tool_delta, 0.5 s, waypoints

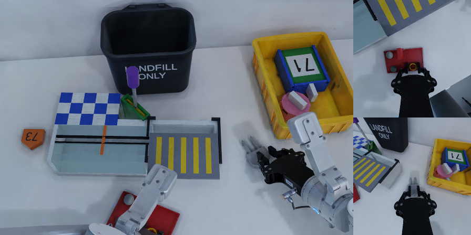R 184 700 326, -37 58 73, 89 0 46, 20. L -49 724 179, 19 90 38, 89 0 -45, 28. Camera 744, 0 86 51, 100 0 0

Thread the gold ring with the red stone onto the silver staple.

R503500500500501500540 L500501500500500500472
